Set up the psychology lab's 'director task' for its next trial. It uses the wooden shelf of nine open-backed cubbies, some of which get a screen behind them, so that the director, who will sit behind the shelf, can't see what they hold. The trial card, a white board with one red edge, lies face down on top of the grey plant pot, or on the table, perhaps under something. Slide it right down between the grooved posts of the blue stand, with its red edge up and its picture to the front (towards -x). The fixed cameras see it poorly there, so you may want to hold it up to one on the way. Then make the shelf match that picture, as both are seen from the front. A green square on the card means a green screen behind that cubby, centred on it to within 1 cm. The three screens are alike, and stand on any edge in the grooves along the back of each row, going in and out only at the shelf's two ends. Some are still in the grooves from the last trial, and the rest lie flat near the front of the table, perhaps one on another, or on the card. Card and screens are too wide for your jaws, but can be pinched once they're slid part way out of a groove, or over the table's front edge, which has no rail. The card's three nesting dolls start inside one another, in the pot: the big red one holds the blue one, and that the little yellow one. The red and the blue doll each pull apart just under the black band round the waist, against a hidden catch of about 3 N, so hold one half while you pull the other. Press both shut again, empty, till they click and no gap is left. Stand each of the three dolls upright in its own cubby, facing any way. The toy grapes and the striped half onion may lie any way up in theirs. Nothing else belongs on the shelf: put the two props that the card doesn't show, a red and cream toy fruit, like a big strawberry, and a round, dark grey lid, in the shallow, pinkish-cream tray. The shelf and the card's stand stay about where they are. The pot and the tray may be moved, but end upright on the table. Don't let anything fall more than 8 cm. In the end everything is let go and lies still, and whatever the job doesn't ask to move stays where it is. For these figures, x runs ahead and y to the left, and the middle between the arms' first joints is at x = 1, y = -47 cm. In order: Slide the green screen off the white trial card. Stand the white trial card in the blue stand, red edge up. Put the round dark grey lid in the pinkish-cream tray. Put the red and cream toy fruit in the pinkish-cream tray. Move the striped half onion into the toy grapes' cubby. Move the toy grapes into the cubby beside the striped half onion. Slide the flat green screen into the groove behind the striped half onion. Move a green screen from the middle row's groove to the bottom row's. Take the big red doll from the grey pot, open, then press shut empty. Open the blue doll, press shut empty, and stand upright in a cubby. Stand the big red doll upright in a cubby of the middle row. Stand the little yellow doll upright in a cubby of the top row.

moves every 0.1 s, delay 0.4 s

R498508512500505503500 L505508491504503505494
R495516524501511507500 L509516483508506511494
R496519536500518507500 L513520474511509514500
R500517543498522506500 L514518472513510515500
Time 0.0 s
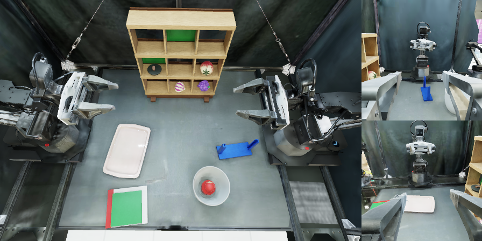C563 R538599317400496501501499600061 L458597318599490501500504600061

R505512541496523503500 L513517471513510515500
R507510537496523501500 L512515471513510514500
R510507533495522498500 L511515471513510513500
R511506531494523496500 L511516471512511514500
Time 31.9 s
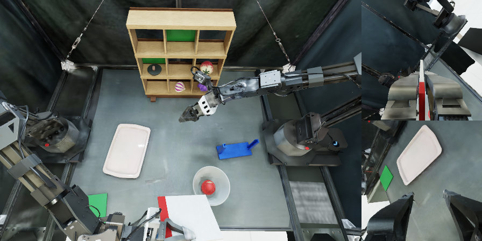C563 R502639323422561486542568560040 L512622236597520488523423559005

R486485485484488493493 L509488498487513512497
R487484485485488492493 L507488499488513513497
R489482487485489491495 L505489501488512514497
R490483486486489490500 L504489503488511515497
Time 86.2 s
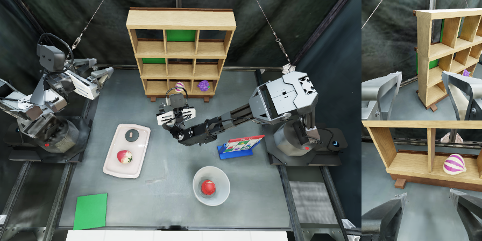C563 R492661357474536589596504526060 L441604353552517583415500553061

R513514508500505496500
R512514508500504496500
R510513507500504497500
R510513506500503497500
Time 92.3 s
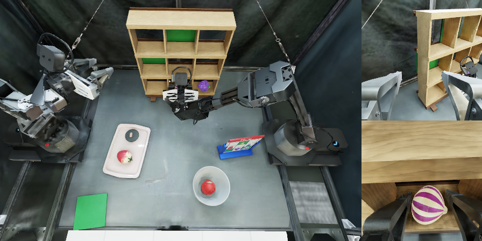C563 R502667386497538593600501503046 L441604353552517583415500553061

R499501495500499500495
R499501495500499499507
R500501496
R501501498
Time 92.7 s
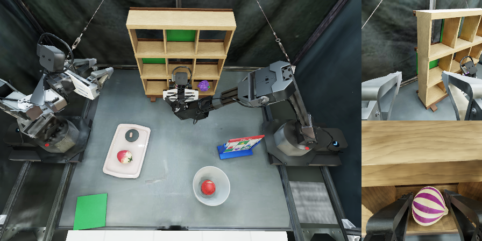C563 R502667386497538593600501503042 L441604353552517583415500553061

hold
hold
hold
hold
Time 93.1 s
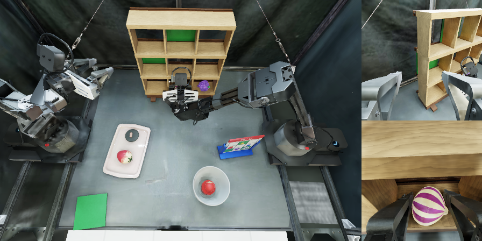C563 R501667385496538593600500504041 L441604353552517583415500553061

R500495500
R500489499
R500487489
R500485478
R498486466 L514505499500497502500
R497490459 L528509497498495502500
R498492471 L524509498499495502500
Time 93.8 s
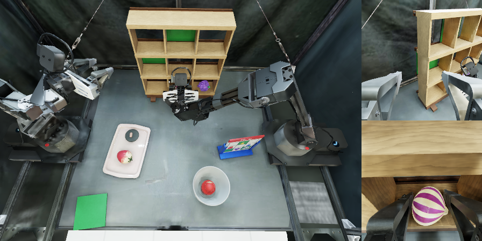C563 R502667385497538593600498504041 L441604353552517583415500553061

R499492476500500503500 L526510500498494502500
R500492478500501504500 L531511500498494502500
R501492475500501503500 L537514501497493502500
R499493479 L526510501498495501500
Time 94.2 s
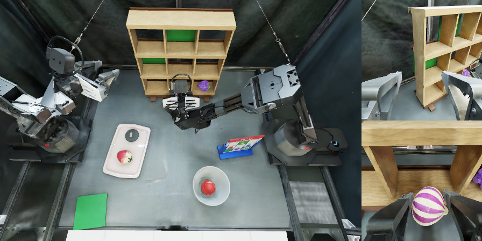C563 R502665373497538593600497505041 L446605352549519585414499550061

R511487486499499503500 L525510502498495501500
R523482493498499503500 L529512503497494500500
R531478496498499503500 L534515504497493500500
R522483496498499502500 L524511503498494500500
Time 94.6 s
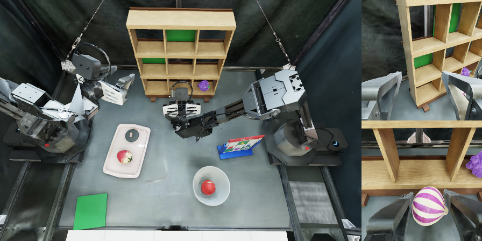C563 R503665365497538593600497505041 L457610352543522588410497544061

R523484498498498502500 L524510504498495500500
R529484499498497501500 L528512505498494499500
R535481500498496502500 L532515506498493499500
R526485500499497502500 L523511505498495499500
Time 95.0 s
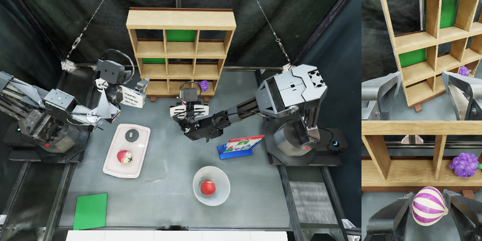C563 R511661363495539592600497506041 L467615352537525590408496539061

R526486500499497502500 L522511505498495499500
R530487500499496502500 L525512507498494498500
R536486501498496502500 L530515507498493498500
R526490500499497501500 L522511506499495499500
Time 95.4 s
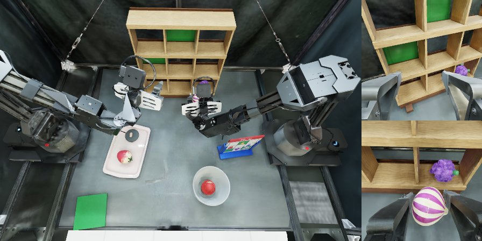C563 R522656362492542591600497510041 L478621353531527591406495533061

R528492500499497501500 L521510507499495499500
R533493501499497501500 L525512507499494498500
R537491501499496501500 L529515508499494498500
R527494500499497501500 L521509508499495498500
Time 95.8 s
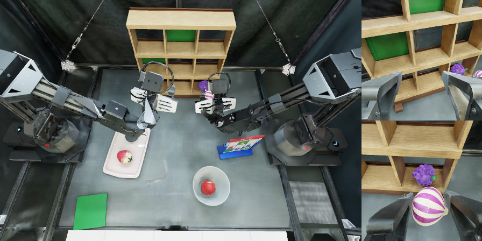C563 R533651362488543590599498514041 L488628354526528592404495528061

R529496501500496501500 L521509507499495498500
R533497501500496500500 L524510508499495497500
R538497501500495500500 L527514509499494498500
R528498501500497500500 L520508508499496498500
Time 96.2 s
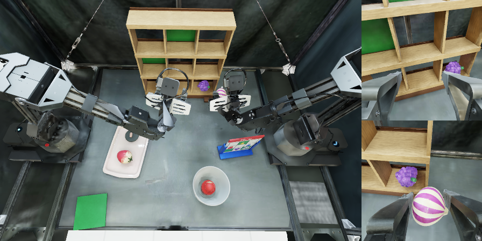C563 R545648363485544589598499517041 L497635356521529594403494523061

R524500500500497500500 L520508508499496498500
R524500500500496499500 L523512509499495497500
R527500501500496499500 L527516510499495497500
R518501501 L518506509499496497500
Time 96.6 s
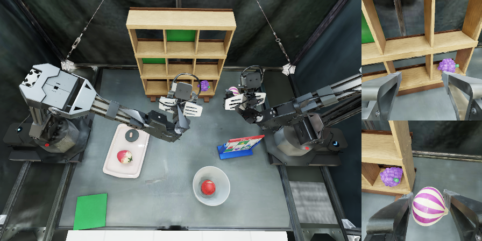C563 R556646363480544588598501521041 L506642358516529594402495518061

R508502501 L518506509499496497500
R502503500 L521508509499496497500
R500503500 L521510510499496497500
R500503500 L518507509499496497500
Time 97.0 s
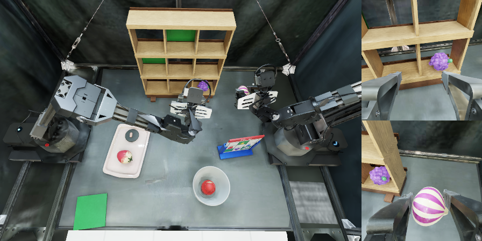C563 R565645364477544587597502525041 L514651360512530595401495514061

R499503500 L511497507499497497500
R499503500 L509495507499498497500
R499502500 L509493506500498496500
L508495506499498497500
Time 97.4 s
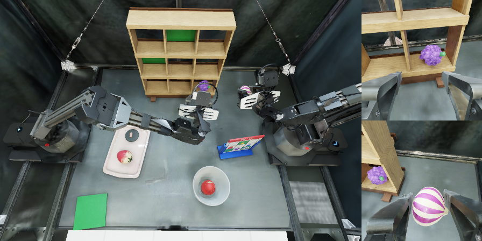C563 R567645364476544587597502526041 L522659362509530595401496511061

L507492506499498497500
L507490505500499497500
L506489506500499497500
L506490506500499497500
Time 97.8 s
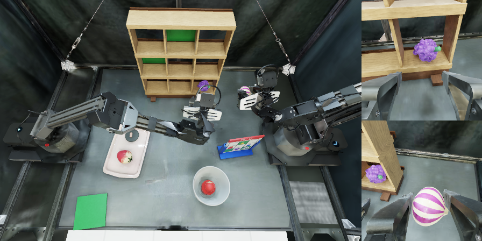C563 R567646364477544587597500526041 L525663363508531595400497509061

L507488505500499496500
L505487505500499497500
L504484503500499497500
L503482503500499497500
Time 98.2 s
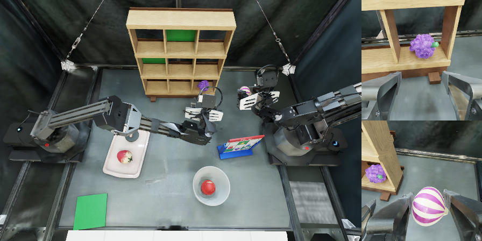C563 R567646364477544587597500526041 L527666364507531595400497508061

L502483503499499497500
L502482504
L502482504
L501483503500499497500
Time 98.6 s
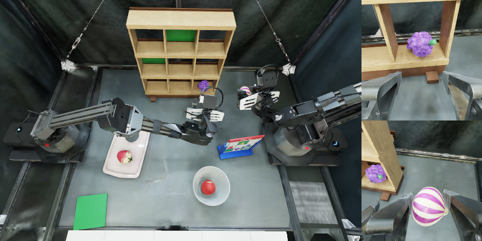C563 R567646364477544587597500526041 L528668365507531595400497508061

L502483502500500497500
L502486501
L501493499
L501498499
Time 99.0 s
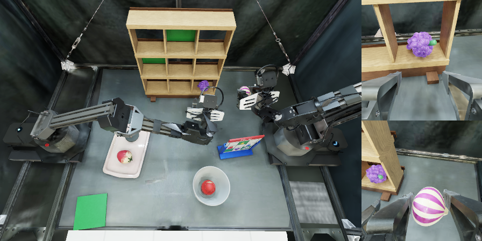C563 R567646364477544587597500526041 L528667365506531595400497507061

hold
hold
hold
hold
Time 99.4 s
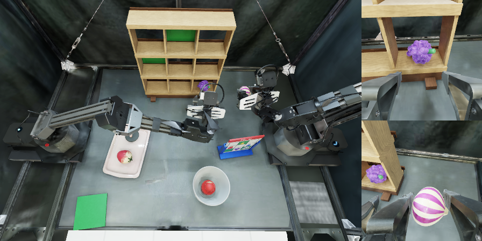C563 R567646364477544587597500526041 L528663366507531595400500507061

hold
hold
hold
hold
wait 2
